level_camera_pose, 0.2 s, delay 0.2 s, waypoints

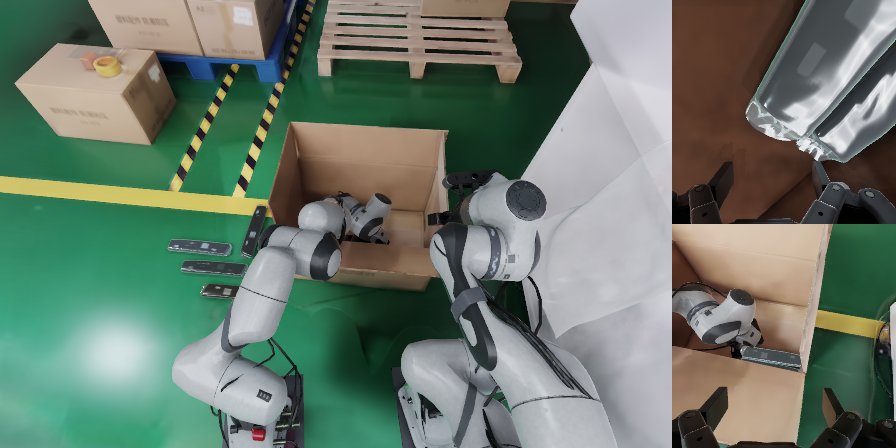R 286 771 535, -5 87 50, 100 1 8, 88. L 34 1303 693, -33 91 -25, 45 -8 -89, 76. Camera 1354, -1 83 56, 100 2 0
R571693384495587550600501508088 L508826423467591475545492411076

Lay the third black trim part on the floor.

L514830425470592475545490411077
